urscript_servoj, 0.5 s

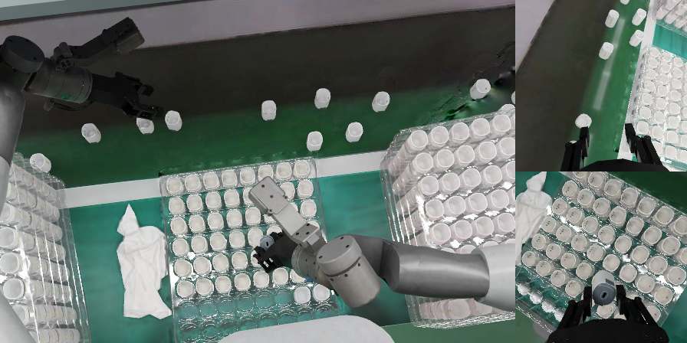R joints 36 41 -76 -128 103 38 -64, 273 2 137, 31 37 -87, 57 -81 -14, 30. L joints -79 34 101 -44 -58 20 -68, 546 175 175, 3 -67 -74, -90 -34 28, 46. Camera 127 38 1160, 26 -3 -96, -12 -99 0
servoj([0.6308, 0.7211, -1.3321, -2.2319, 1.8003, 0.6607, -1.1156]) # right
rq_move(151) # right
servoj([-1.3811, 0.6008, 1.7550, -0.7667, -1.0150, 0.3407, -1.1896]) # left
rq_move(92) # left

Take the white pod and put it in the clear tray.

servoj([0.8157, 0.5243, -1.6282, -2.1819, 2.0291, 0.4329, -1.3849]) # right
rq_move(186) # right
servoj([-1.3628, 0.6258, 1.8163, -0.8598, -0.9093, 0.2470, -1.0329]) # left
rq_move(90) # left
